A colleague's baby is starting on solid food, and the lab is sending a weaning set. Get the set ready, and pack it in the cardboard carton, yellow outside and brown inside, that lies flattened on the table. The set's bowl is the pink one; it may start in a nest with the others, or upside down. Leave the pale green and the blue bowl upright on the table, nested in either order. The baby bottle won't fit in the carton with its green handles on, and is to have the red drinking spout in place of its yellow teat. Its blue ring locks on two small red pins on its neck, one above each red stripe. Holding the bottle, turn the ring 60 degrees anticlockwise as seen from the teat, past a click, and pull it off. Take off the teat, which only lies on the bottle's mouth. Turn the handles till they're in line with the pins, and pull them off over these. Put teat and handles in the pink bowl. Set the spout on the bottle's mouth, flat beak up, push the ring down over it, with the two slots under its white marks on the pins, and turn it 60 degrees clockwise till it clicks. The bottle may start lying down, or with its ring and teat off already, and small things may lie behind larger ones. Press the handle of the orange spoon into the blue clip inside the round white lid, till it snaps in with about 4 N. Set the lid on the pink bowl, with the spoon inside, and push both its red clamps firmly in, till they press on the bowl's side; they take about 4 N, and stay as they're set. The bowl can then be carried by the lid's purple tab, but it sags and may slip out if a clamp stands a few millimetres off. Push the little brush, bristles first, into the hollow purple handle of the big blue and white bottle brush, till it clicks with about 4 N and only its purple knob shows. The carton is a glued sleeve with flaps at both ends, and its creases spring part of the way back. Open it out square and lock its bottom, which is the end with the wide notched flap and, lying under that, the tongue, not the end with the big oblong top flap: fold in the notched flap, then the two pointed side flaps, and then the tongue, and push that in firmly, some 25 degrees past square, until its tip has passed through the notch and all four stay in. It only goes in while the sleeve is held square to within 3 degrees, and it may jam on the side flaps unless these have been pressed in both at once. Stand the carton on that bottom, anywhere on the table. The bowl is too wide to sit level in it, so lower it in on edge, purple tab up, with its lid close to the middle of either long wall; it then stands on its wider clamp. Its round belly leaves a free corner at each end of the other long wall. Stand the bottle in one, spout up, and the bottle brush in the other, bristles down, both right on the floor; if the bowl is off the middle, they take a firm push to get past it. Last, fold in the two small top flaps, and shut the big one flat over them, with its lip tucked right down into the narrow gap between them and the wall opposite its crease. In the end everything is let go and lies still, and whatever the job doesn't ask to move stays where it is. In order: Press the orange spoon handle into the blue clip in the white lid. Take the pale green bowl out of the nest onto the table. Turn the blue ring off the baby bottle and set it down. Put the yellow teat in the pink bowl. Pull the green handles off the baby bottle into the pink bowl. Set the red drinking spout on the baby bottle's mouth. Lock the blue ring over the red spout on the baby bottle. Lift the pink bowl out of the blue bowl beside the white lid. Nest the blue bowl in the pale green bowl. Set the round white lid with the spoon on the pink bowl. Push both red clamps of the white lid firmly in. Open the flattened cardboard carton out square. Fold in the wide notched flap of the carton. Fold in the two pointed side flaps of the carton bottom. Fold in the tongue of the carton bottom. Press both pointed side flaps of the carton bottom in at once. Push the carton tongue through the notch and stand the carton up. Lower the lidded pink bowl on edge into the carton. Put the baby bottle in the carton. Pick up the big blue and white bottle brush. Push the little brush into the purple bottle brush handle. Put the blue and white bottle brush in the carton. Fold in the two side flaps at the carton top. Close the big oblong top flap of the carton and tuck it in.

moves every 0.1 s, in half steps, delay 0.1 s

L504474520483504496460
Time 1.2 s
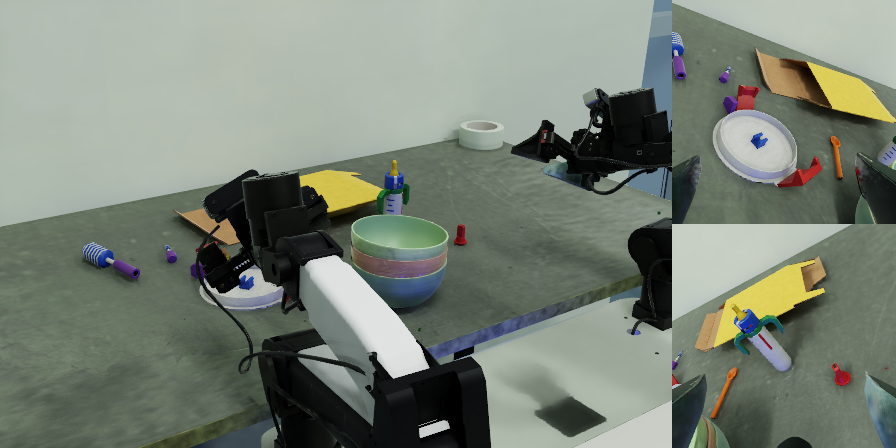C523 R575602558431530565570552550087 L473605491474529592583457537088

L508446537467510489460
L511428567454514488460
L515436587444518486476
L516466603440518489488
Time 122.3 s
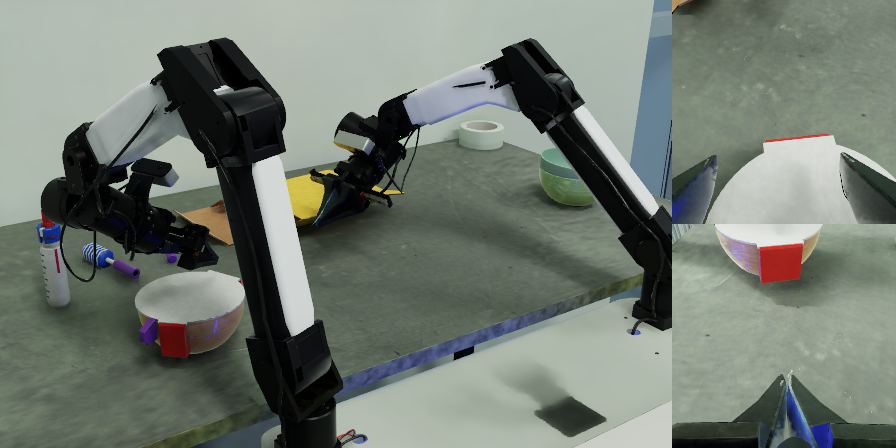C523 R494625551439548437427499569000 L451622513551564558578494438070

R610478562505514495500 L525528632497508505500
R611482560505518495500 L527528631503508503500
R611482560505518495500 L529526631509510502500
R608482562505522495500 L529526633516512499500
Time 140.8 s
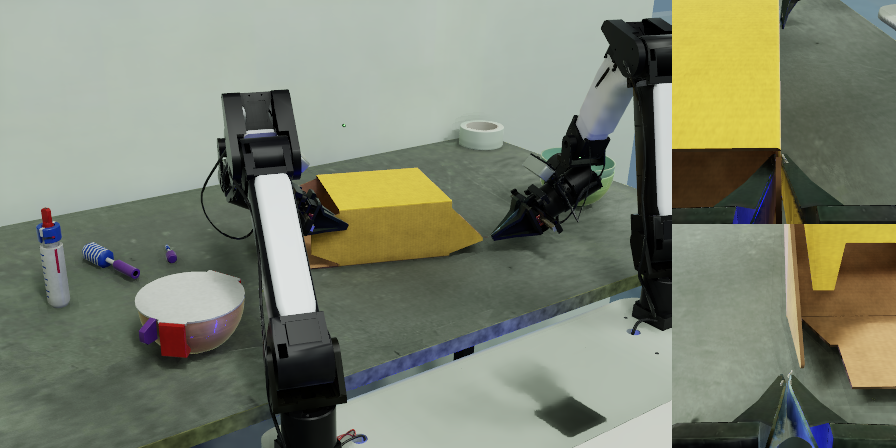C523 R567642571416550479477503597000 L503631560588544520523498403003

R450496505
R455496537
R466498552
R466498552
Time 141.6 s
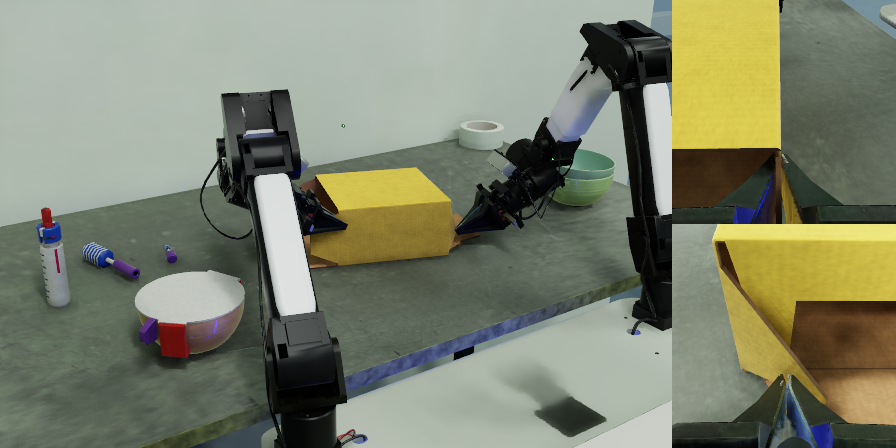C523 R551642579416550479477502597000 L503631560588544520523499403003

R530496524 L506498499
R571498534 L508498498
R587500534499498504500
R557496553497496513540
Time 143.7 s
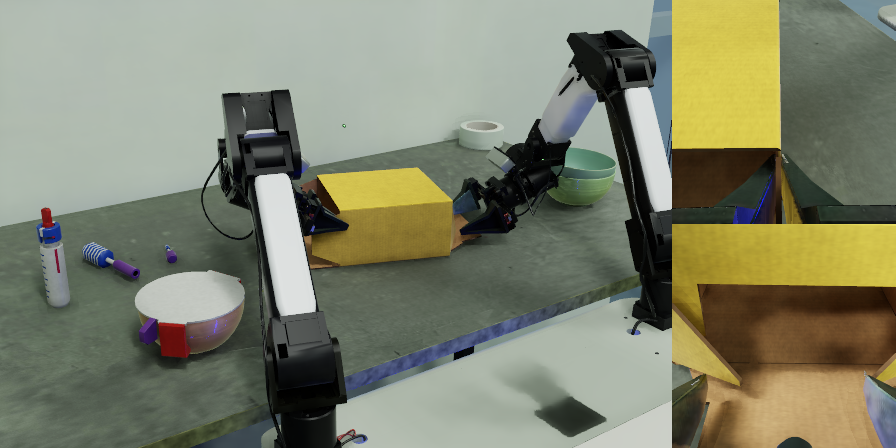C523 R551643591412541478476501597086 L503631560588544520523498403003

R460498496
R457498493 L506500501
R456498493 L508500500
R454498494 L508500500
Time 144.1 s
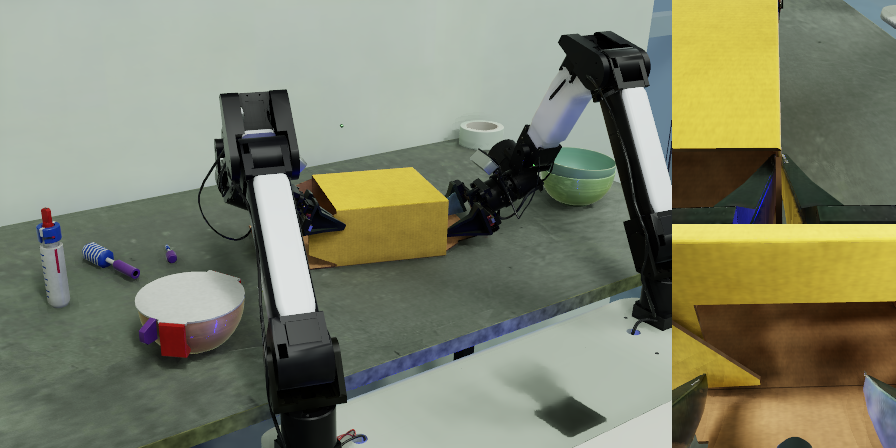C523 R544643590412542479478502597086 L502631560587544521524498403003

R469496499 L508500498
R484496501 L508498498
R521492510 L508498498
R549488518 L508500498
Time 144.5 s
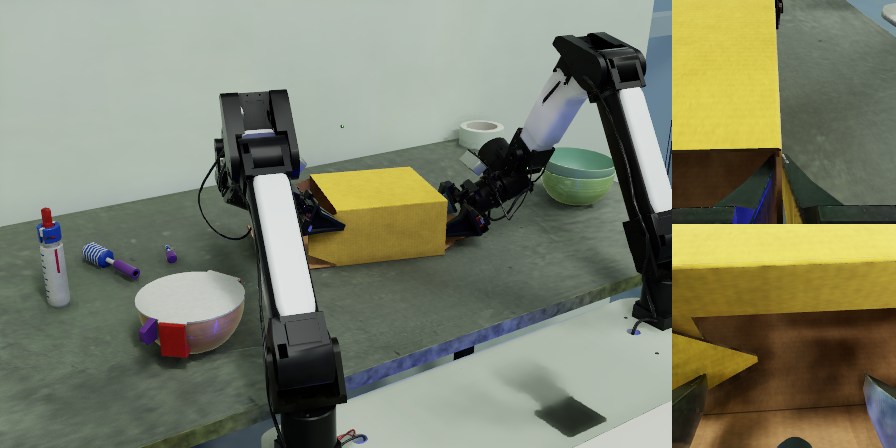C523 R540644589412542479478503598086 L502631560587544521524498403003

R571484523 L504500499
R573484525 L494500499
R567482500505498487460 L484500500499496494498
R563480478507498474460 L480502500500496490498
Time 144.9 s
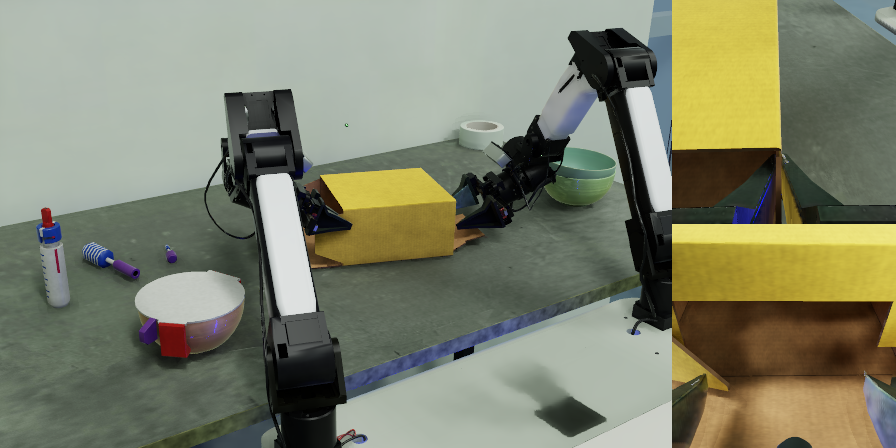C523 R552641594412543480479502598080 L505630560588543519522498402003

R572482466509498459460 L481502498501498485498
R588488462512498452460 L482504500503498485498
R563524468505498468460 L485506499500498492498
R530556479501498485474 L488506501
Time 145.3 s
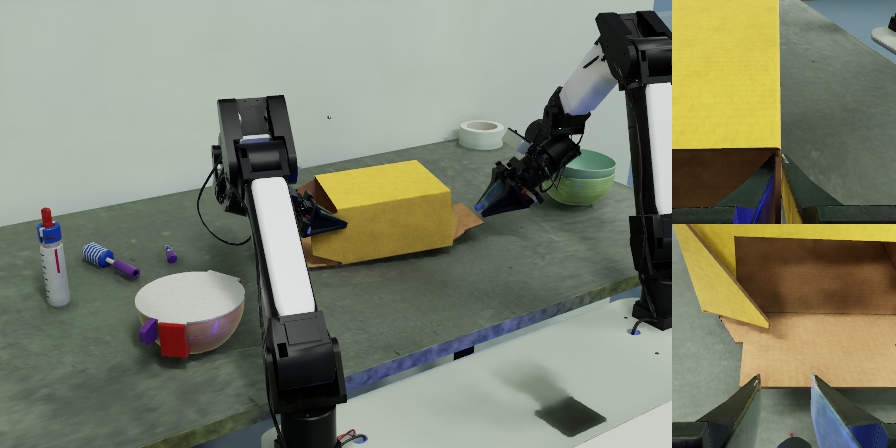C523 R565637589423561483478501598016 L503630559592534520522498403003

R502550489500498498493 L490506502
R489522498 L490506502
R473504498 L490506502
R464502494 L490506502
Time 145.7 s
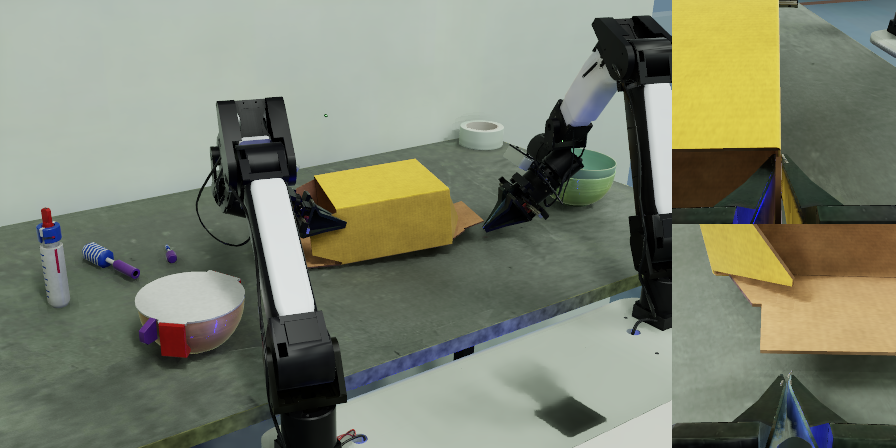C523 R566644586425563481477502597000 L503630559592534520522498403003

R469482497503502487500 L492506502
R477462499507502474500 L496506501
R484454500509502465500 L498504498
R487456497506502464500 L498504498
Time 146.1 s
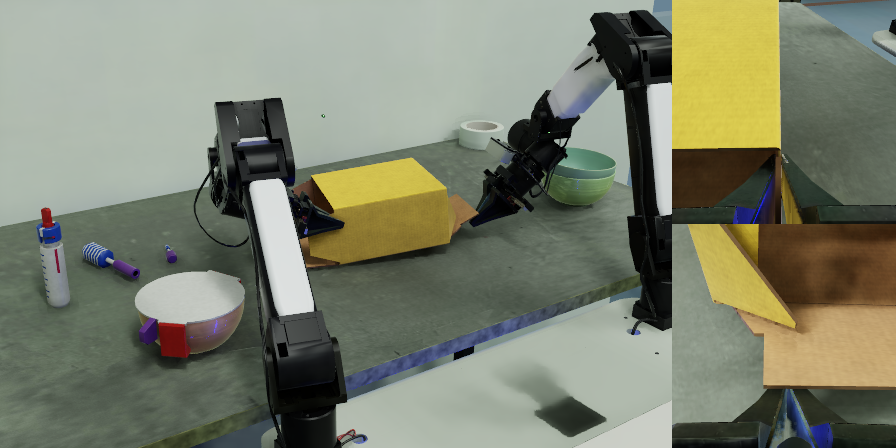C523 R560640585432572484477500597000 L501630560592533521523498403003

R479458490502502473500 L504508499
R470460486500502484500 L504508499
R460466484496500509500 L508506498
R451468484491498533500 L510502500501502506499
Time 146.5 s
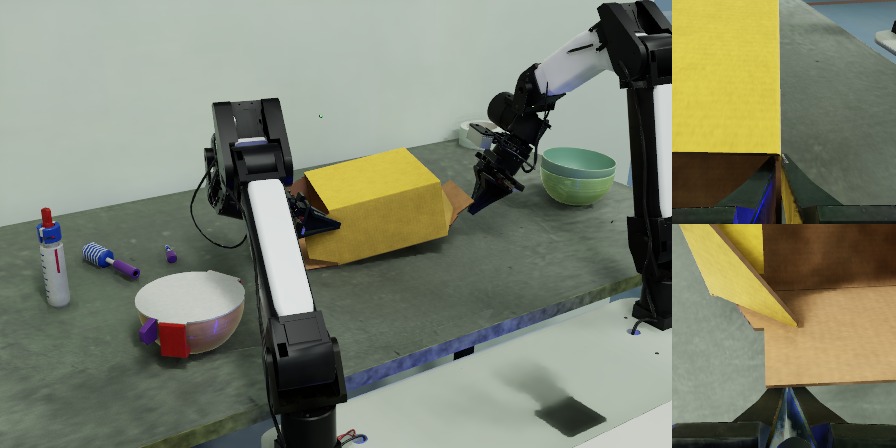C523 R560635586449585488479501598000 L500630560592534522524496403003

R438472481487496560500 L513500501502502508498
R428472479484494577500 L517494502502502510498
R421476476483492590500 L521494504502504510498
R427482483485494589500 L523494503502504508498
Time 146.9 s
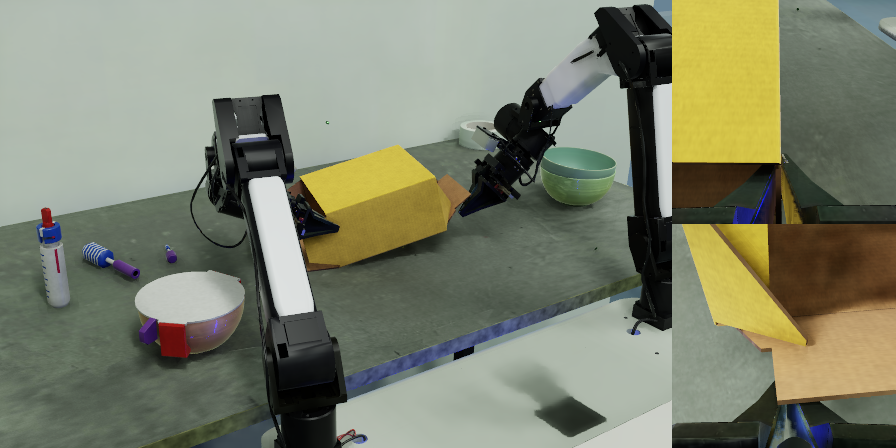C523 R554636584428567484481503598000 L500632559589540522525496403003

R431490484489494578500 L521492504501504506498
R431492482492492567500 L523492503503504505498
R438492487500494545500 L521492504
R451490492502496526500 L511492502
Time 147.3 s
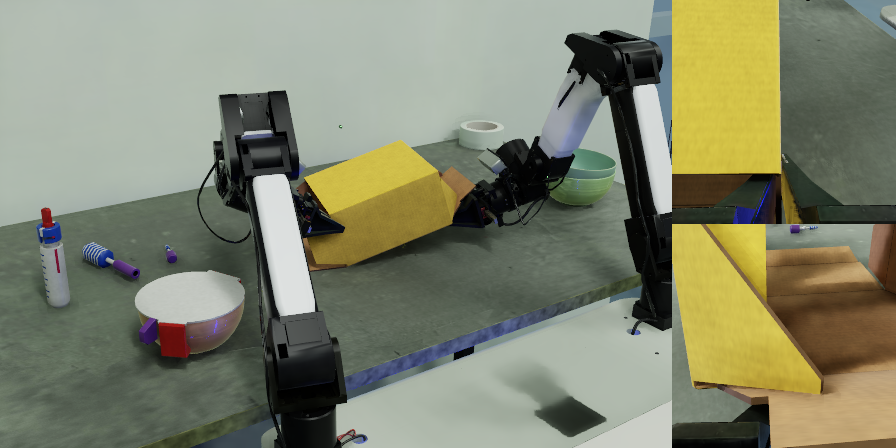C523 R542638580407529479479504598000 L503632560587544520524496403003

R461488500503498514500 L500492502
R466496495 L504492501
R481496498 L504492501
R490496502 L502492502
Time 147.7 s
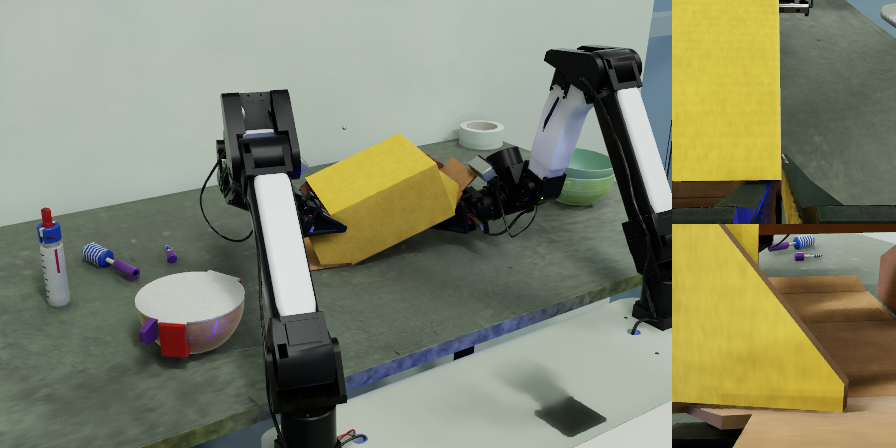C523 R536638579405521477477503597000 L503632560587544520524496403003

R519494512505502495500 L502494502
R546492521506502490500 L504494501
R578488530507502484500 L502496502
R599490531506500482500 L492496502
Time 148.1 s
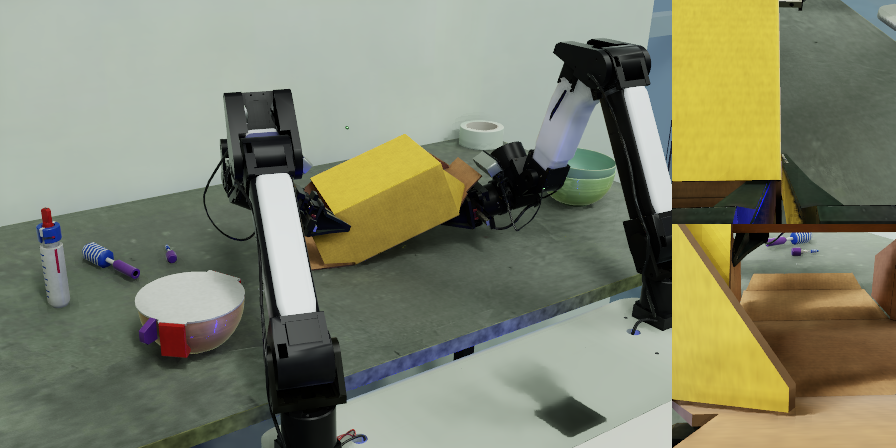C523 R541637582405524478478502598000 L504632560587545519523497403003

R605490532505498476500 L488494503
R603486531506496472500 L492494502
R584484529506496470500 L496494501
R569488526504496471500 L498496502
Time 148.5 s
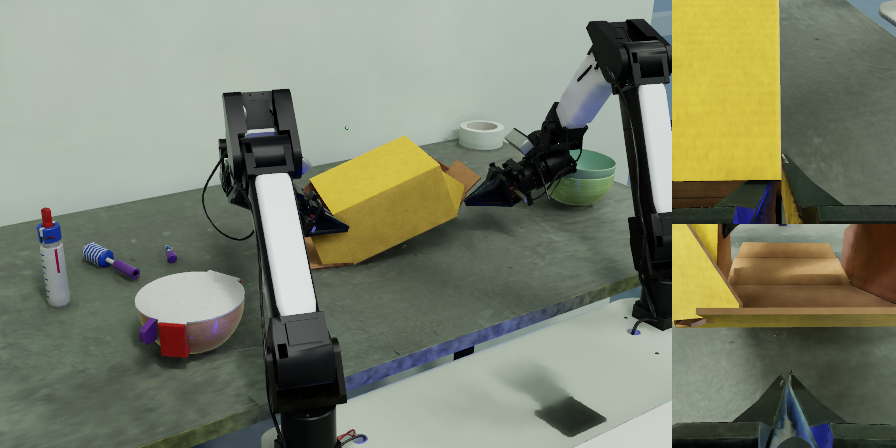C523 R559632592409538481479501598000 L503632560587545520523498403003

R537496510502496481500 L502496502
R518504498500498492500 L502496502
R505508493
R503506497
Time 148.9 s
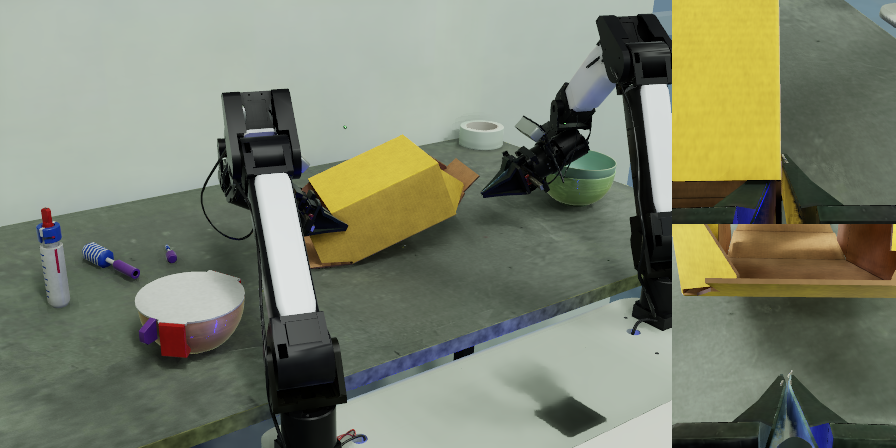C523 R566630594413546480478501598000 L503631560587544520524498403003

R504504499
R504504499
R504504499
hold
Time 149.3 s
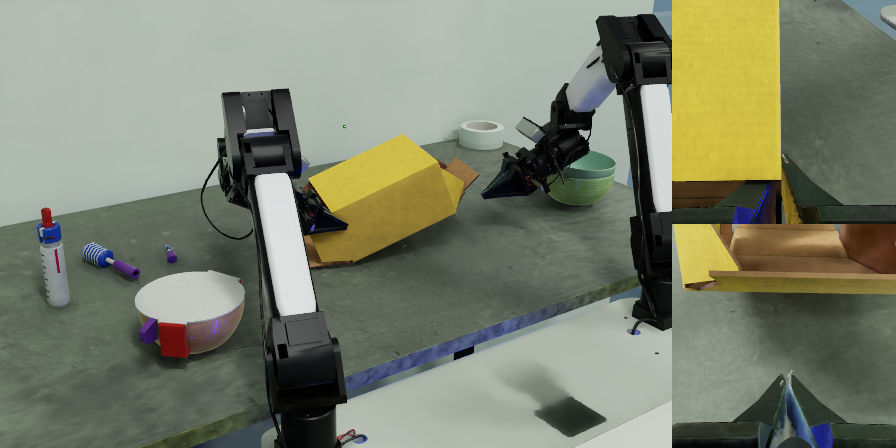C523 R566631594414546480478500598000 L503631560587544520524498403003

hold
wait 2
L496502499497500513498
L491504498493500526498
L485506497490502539498
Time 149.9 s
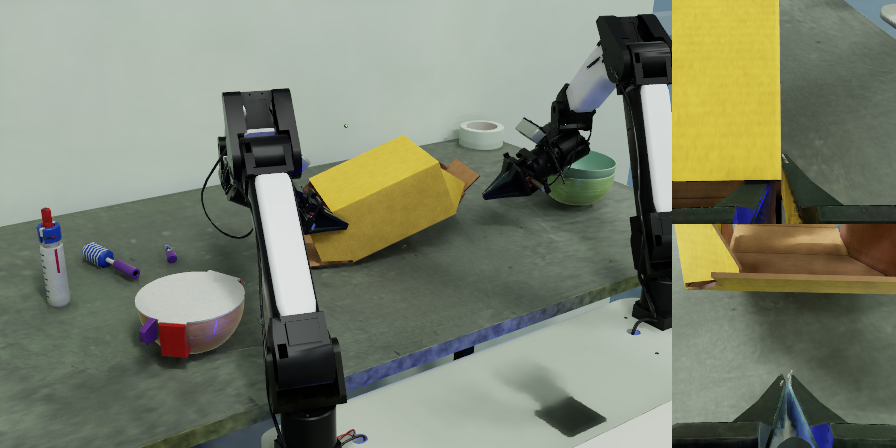C523 R566631594414547480478501598000 L503631560586547520524497403003

L479508496489500545498
L478508495489500545498
L476510495489498543498
L481508496492498528498
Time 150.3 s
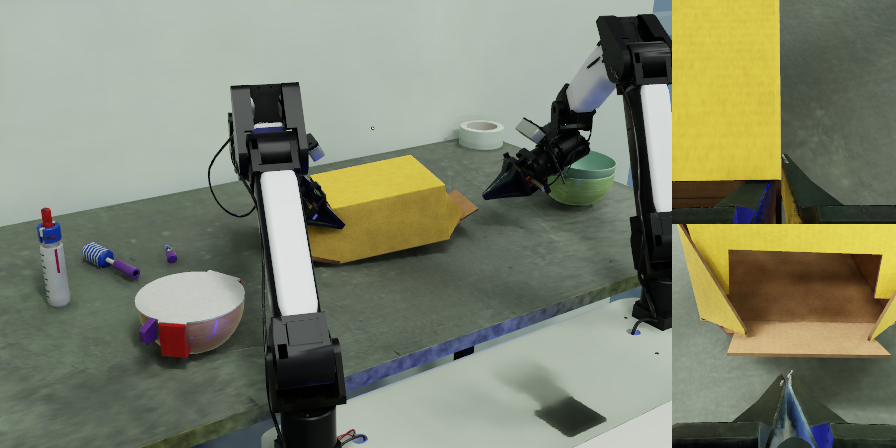C523 R566631594414547480478501598000 L501631560573567516523498403003

L485506495495498515498
L487506497498498509498
L489506496497498507498
L489506496497498507498
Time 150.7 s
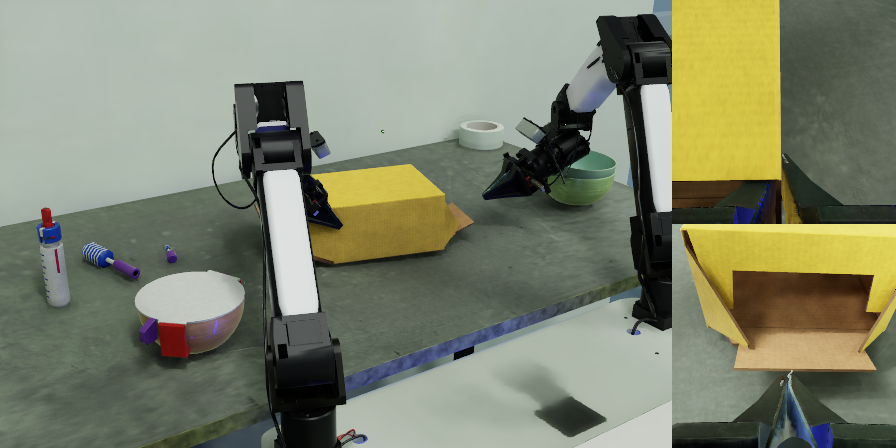C523 R566631594414547480478501598000 L500631560568572515523498403003

L489506496497498507498
L491506498497498505498
L493506497
L495504497
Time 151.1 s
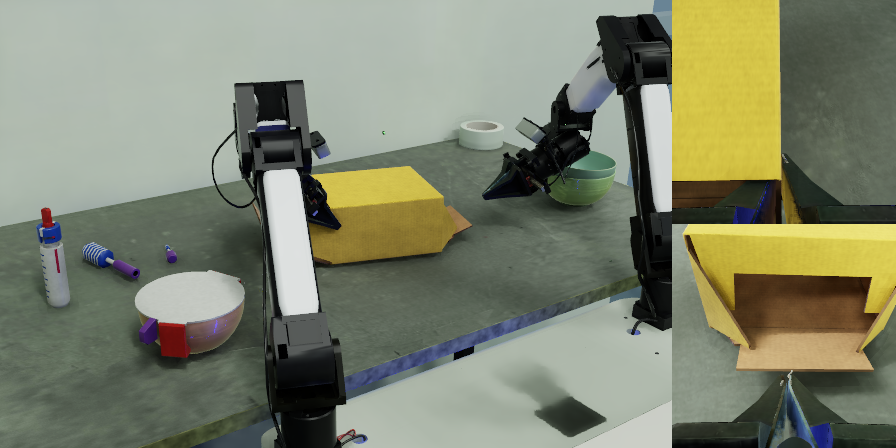C523 R566631594414547480478501598000 L500631560567573515523499403003

L498504498
hold
hold
hold
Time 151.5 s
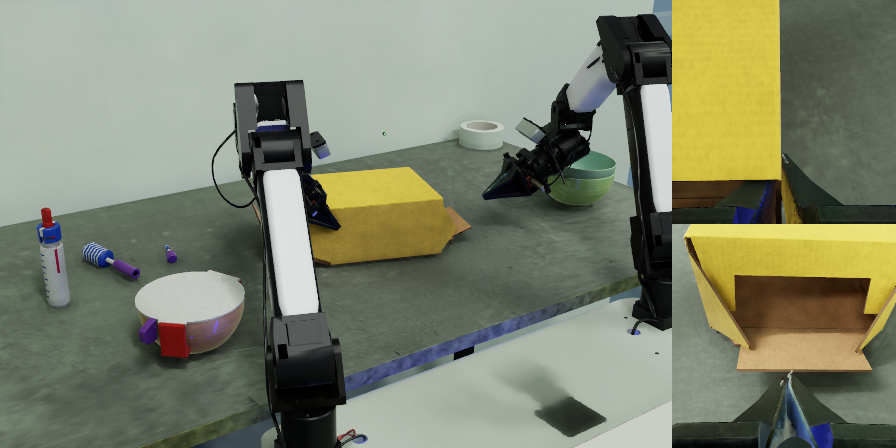C523 R566631594414547480478501598000 L499631560566574514523499403003

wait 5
R480508529500498498500
R459516556
R440524573497498497500
R436526582497500495500
R435528569497500495500
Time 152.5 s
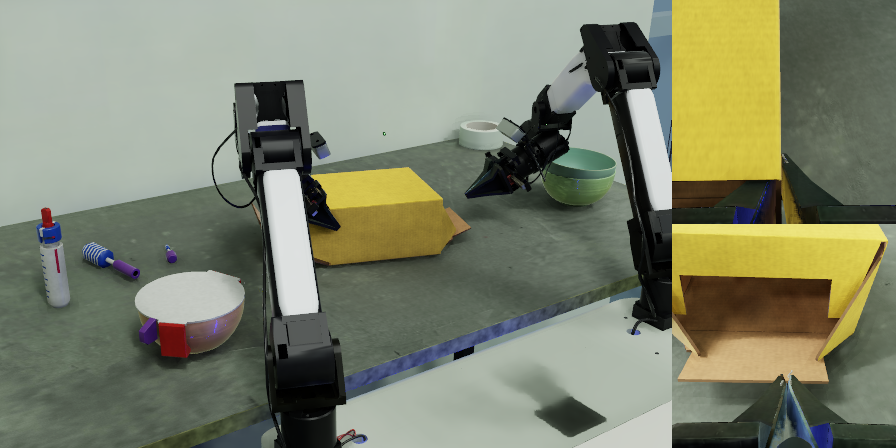C523 R558634605415548478476501597000 L499631559566574514523498403003

R436530555
R442528517
R450524486
R454512469
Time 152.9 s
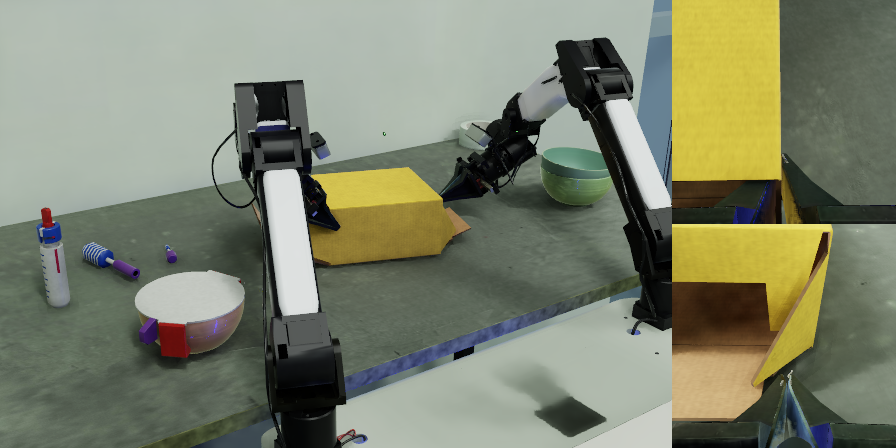C523 R547640611416550477476504597000 L499631559566574514523498403003

R454498467
R457490473
R458488475 L503498503
R510482488 L505498503
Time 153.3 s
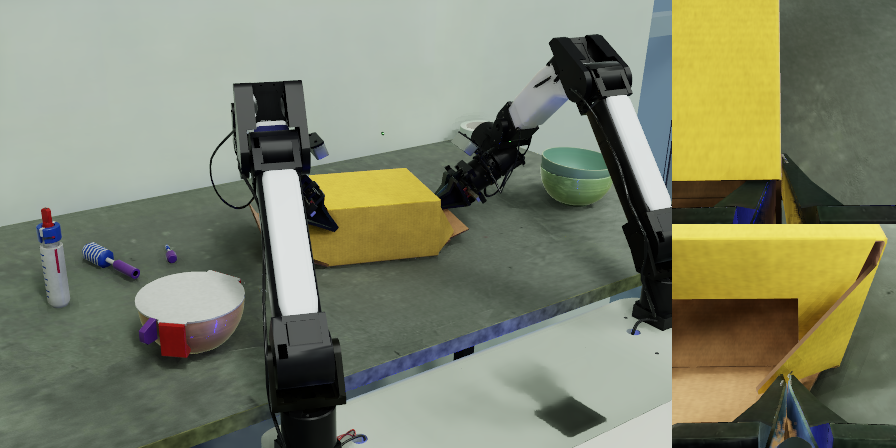C523 R541642606417551479477504597000 L498631559565574514524497403003

R561478499 L505498503
R581478476 L505498503
R574482447
R545482414
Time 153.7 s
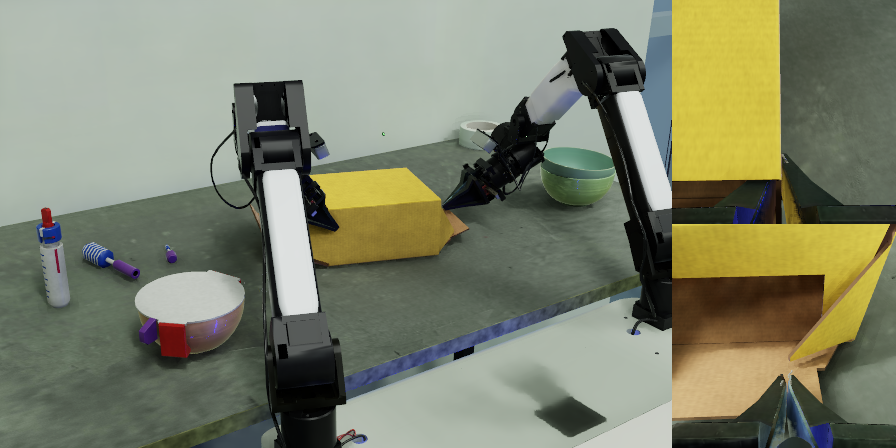C523 R551640602417551479478505597000 L499631559565574514524497403003

R530484401501496504500
R523488401
R522488403503498505500
R490500437505500505500
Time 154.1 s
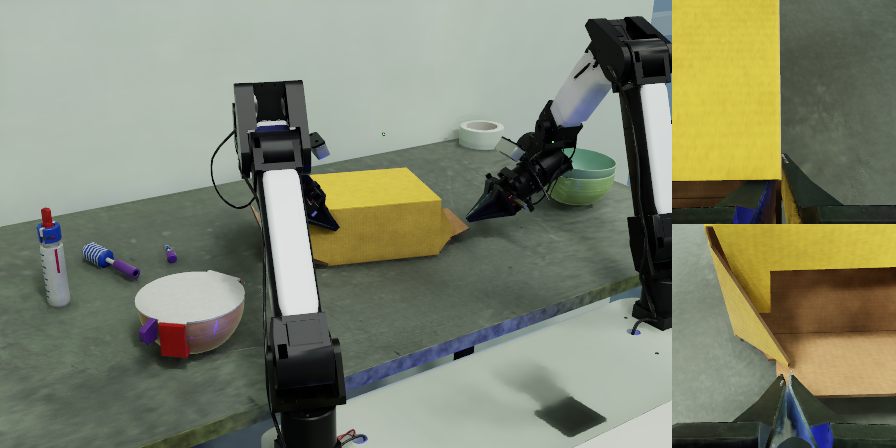C523 R559638582417551477477507597000 L499631559565574514524497403003

R459512472505500505500
R445510510505500505500
R446504532
R444500535
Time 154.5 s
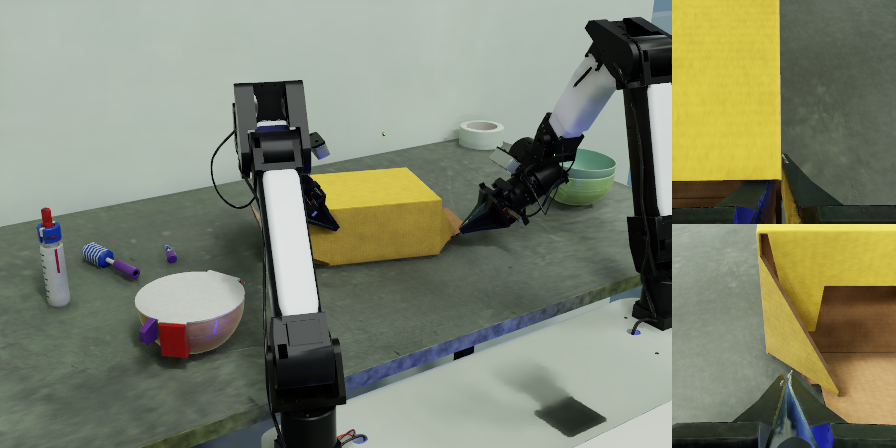C523 R553640577417550477475504597000 L499631559566574514524498403003

R443498529
R473494524
R503488522
R545482529 L503500497
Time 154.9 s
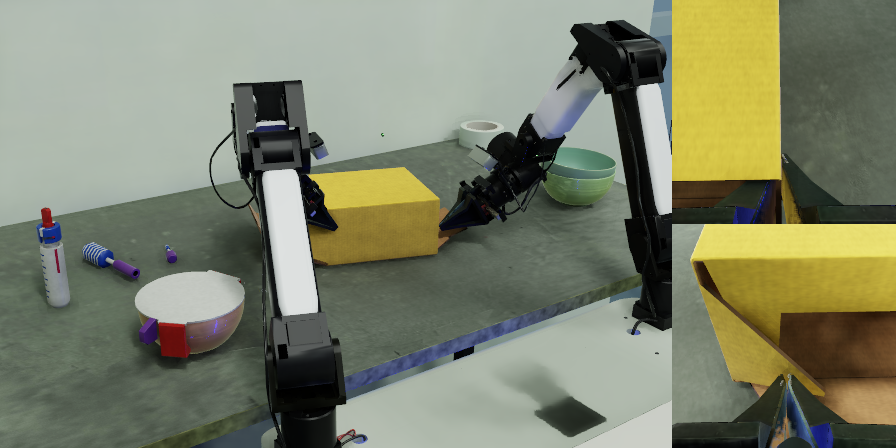C523 R546640581417550477476505597000 L498631560565574515524498403003

R575480535
R554482558500498502540
R514488575498496502540 L496502499
R494492546501496504540 L496502499
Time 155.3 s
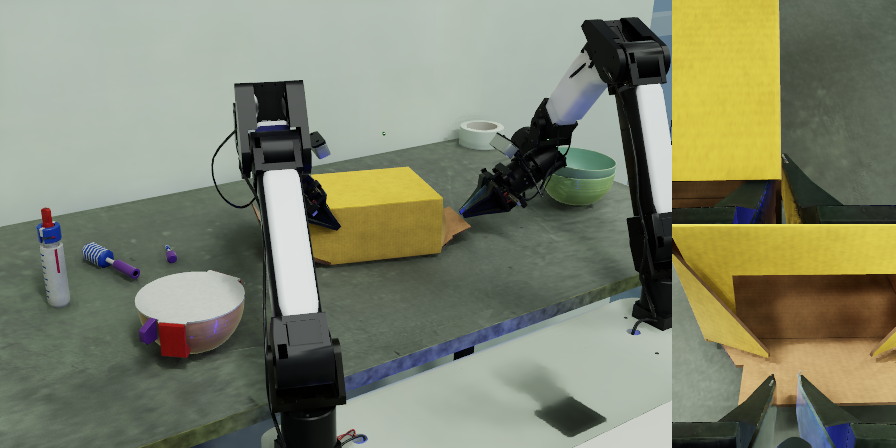C523 R556637592417551479477504597020 L499631560566574515523498403003

R498496511498498502540 L496502499
R497496497498500502540 L498502498
R496496501499500504529 L498502498
R496496501501500504513
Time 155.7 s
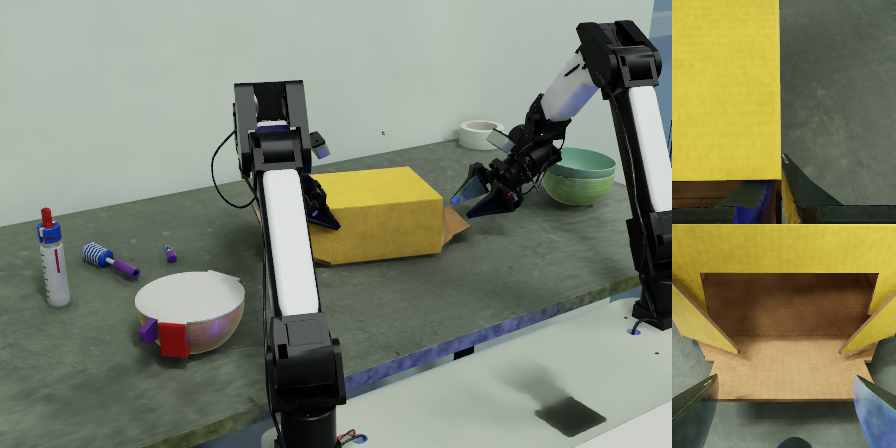C523 R556637595417551478476504597078 L499631560566573515523498403003

R496494501
R496496501
R498496500
hold
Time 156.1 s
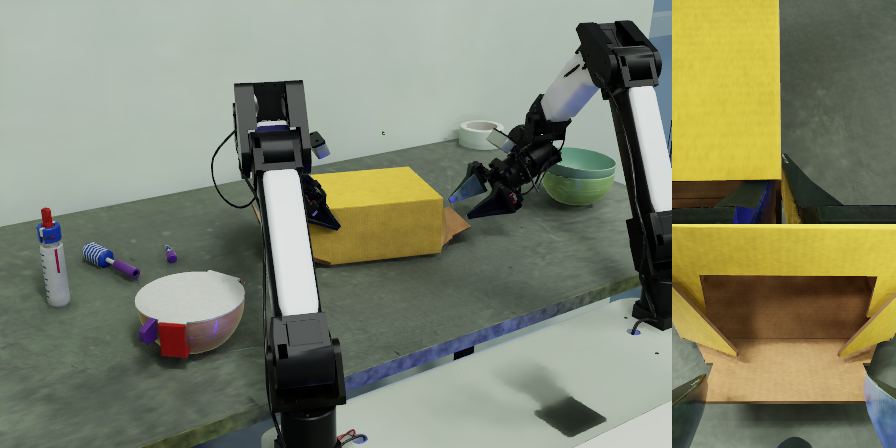C523 R555637596416550478476503597086 L499631560566573515523498403003

hold
hold
R479510496
R457520493500498500500
R445526492
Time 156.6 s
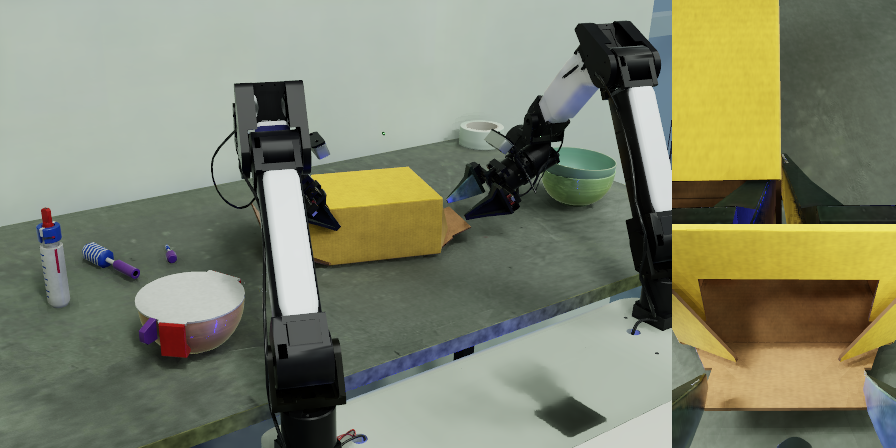C523 R553638595416550477476503597086 L499631560566574514523498403003

R448528495
R454522498
R461512500500502500500
R460512496 L506498501
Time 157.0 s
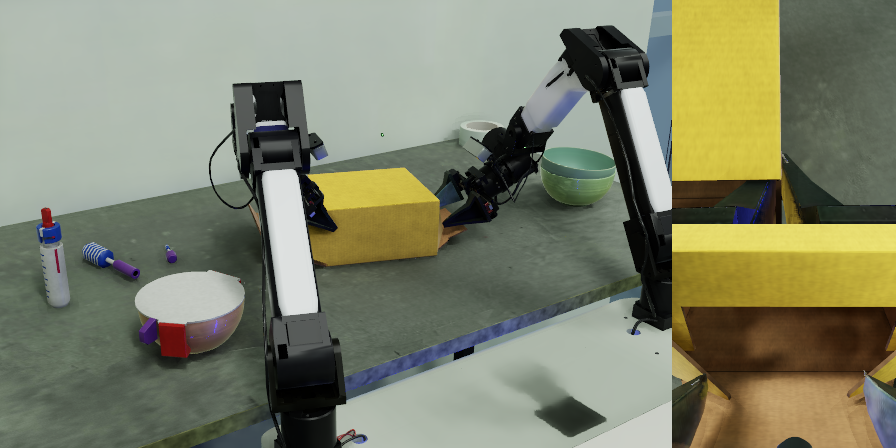C523 R544640594415548477475503597086 L498632559565574515524498403003

R460512494498500500500 L510496500
R457512493 L510496500
R460512494498500500500 L511496502
R472508496 L509494502
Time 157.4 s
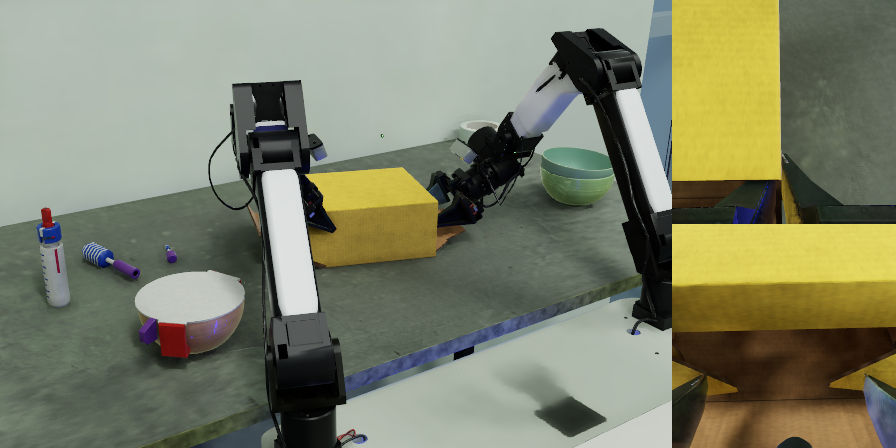C523 R537641593415547477476503597086 L498632559565575514525497403003

R487508499 L509494502
R496508499 L509494502
R496508499 L507496503
R496508499 L507496503
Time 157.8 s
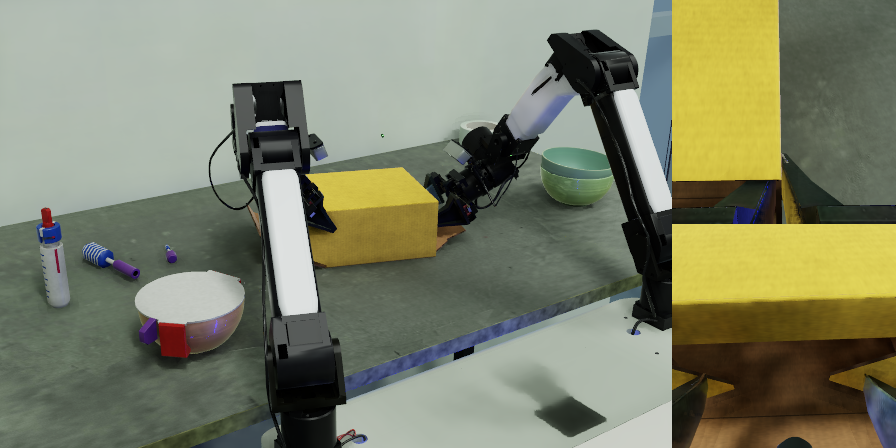C523 R535641593414546477476504597086 L498632559565575514525497403003

R496508499 L507496503
R496506499 L506496501
R498504498 L504496501
L502496502
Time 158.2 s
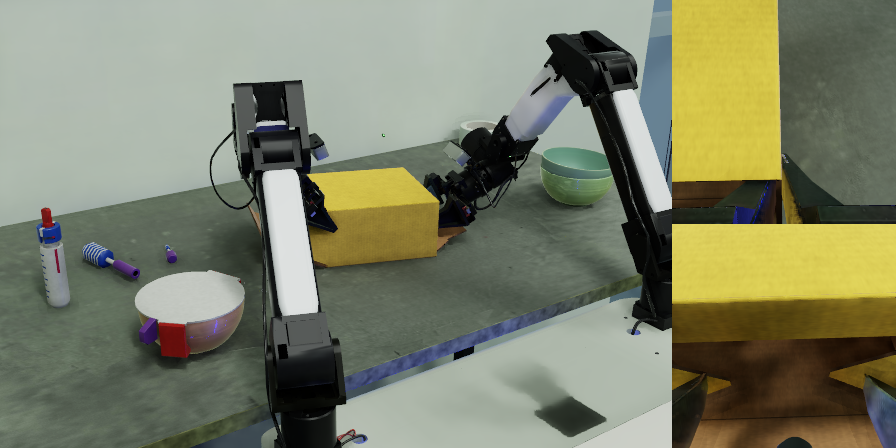C523 R535642593415547477476504597086 L498632559565575514525497403003

L504496501
L504496501
L502496502
L502496502
L502496502
L502496502
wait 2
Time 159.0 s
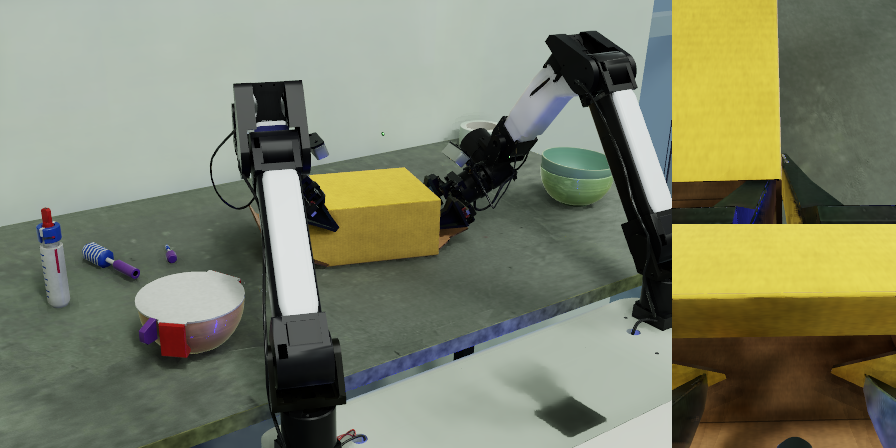C523 R534642593415547477476504597086 L499632559566574514524497403003

hold
R528494504
R556490510502500498500
R585482514501500494500
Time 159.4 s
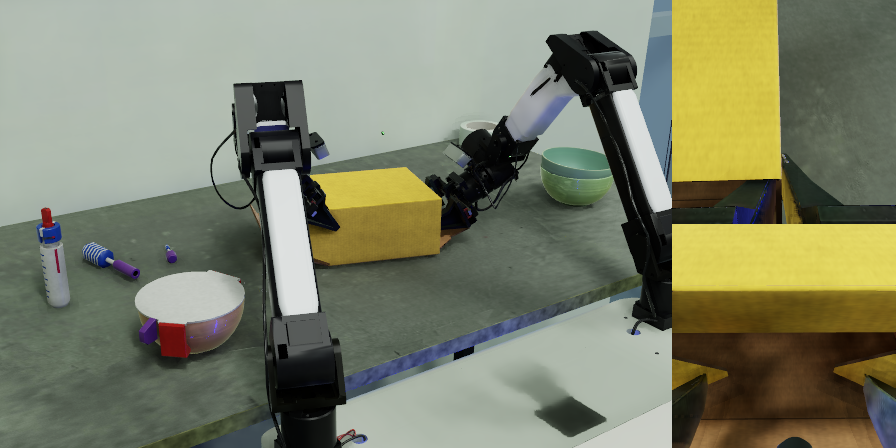C523 R537642592415548476475504597086 L500631559567573514523498403003

R600478515502500491500 L485508499497498507498
R612482496505500485460 L477512499496496509498
R620490478505500478460 L477512499496496509498
R585524469506500480460 L481514498496496509498
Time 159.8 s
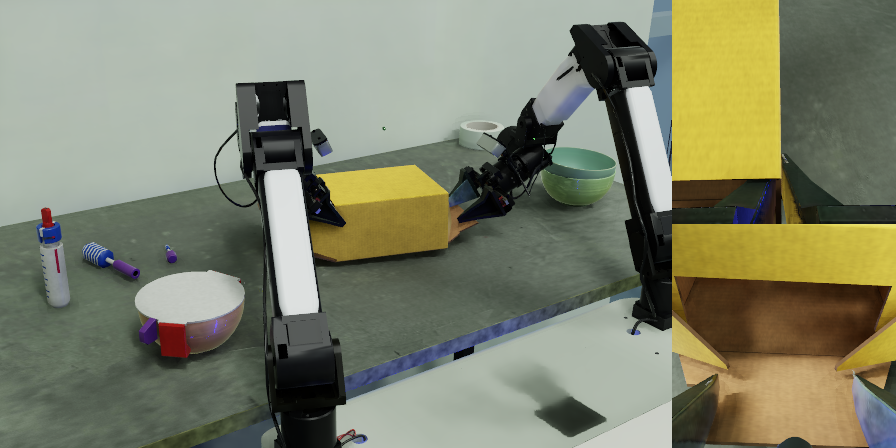C523 R554639593418553477475504597063 L501630560569571514522499402003

R548558467503500485460 L487512497495496507498
R518548482502500491460 L491510498495498505498
R511518502503502495474 L493506497
R508502508503502497493 L497504497
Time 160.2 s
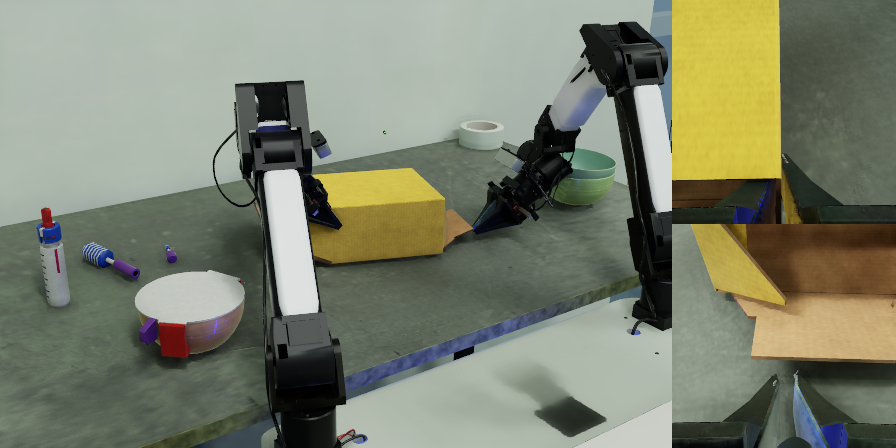C523 R562645588423559477474505597003 L500631560567573514522499402003

R509502504 L497504497
R509502504 L497504497
R509502504 L497504497
R509500504 L500504498
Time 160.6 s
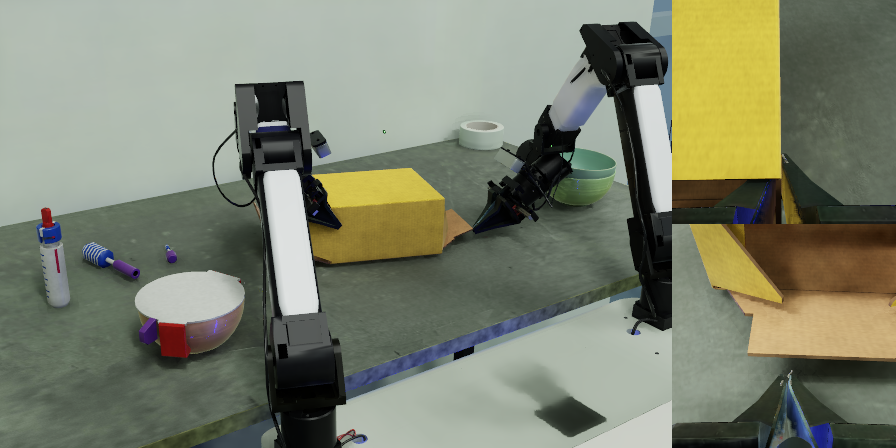C523 R562645588423559477474504597000 L500631560566573514522499402003

R507500503
hold
hold
hold
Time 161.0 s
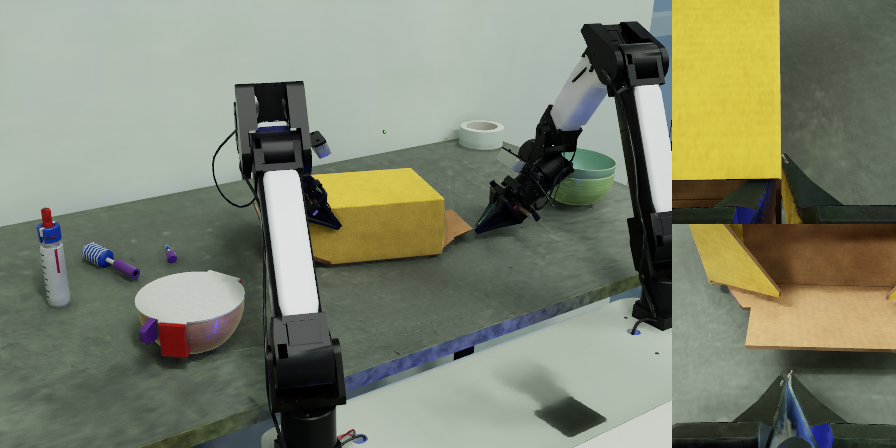C523 R563646589423560478475503597000 L500631560566573514522498403003

R492502492500502500500
R486506485498504502500
R473502488501504496500
R464494494502502489500
R467476499505500478500
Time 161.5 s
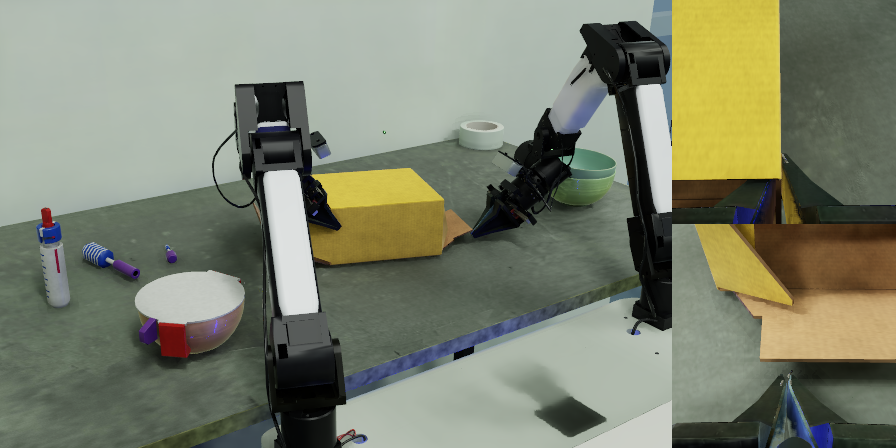C523 R560646586424562479476504597000 L500631559566574514522498403003

R478464503508502470500
R480458500505502474500
R479464496502502481500
R465462489495500507500 L504500501
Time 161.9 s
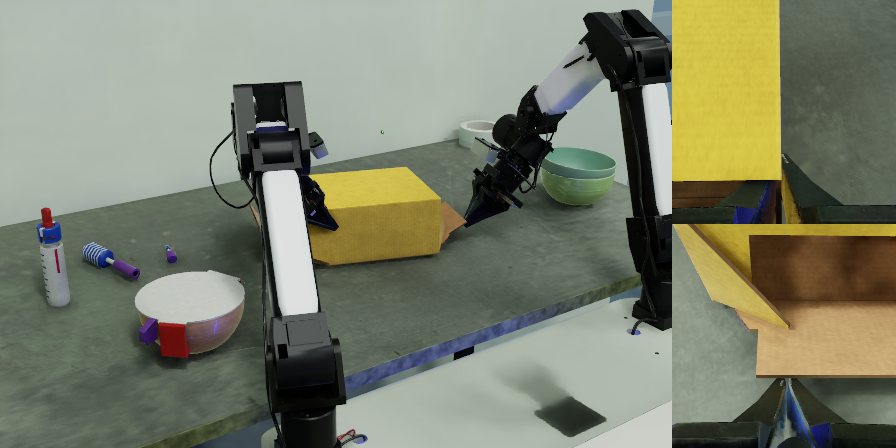C523 R557641586438576483477503597000 L499631559566574514524497403003

R452456488492500528500 L504500501
R437452485487498552500 L504502501
R424446482485496571500 L504500501
R411442477482494586500 L508500500
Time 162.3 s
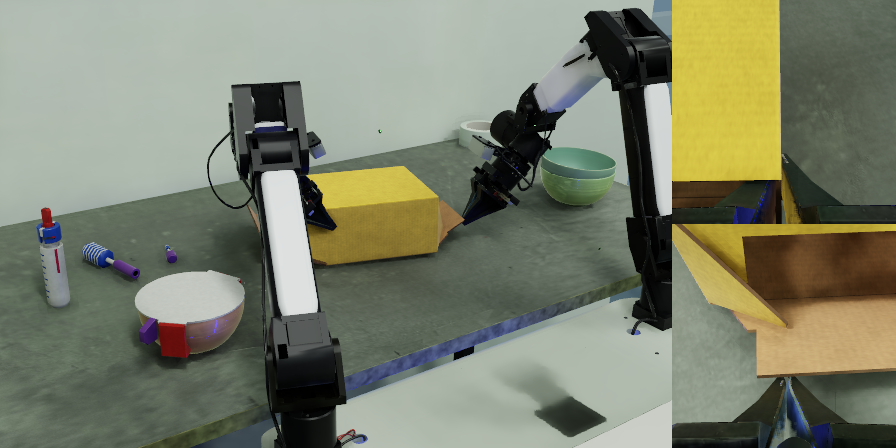C523 R556641587435574485482504598000 L497631559566574515525497403003

R403438470480492595500 L515500501
R402442466483488590500 L523498501
R423474478490492566500 L521496502503504495498
R439488485495494542500 L517494502503502495498
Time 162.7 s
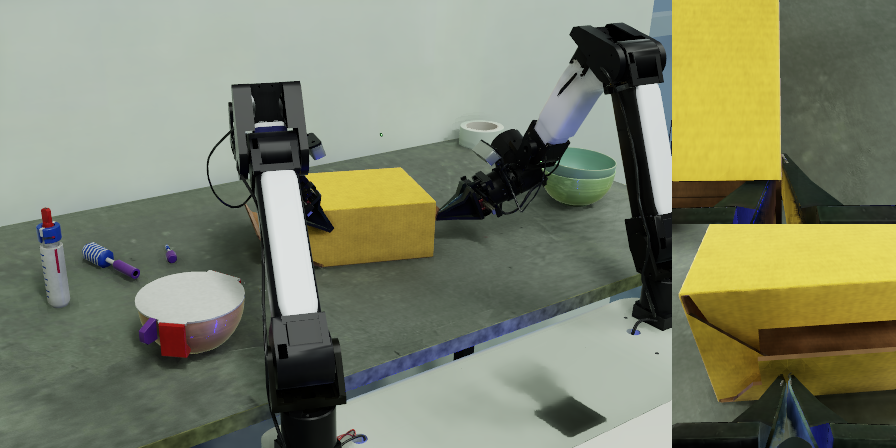C523 R542637583409535479480505598000 L497632559564576514525497403003

R450492488497496525500 L516494500503502495498
R454494488499496513500 L516494500503504495498
R453498482501496506500 L521494502503506495498
R464498483501496504500 L523494501503506495498
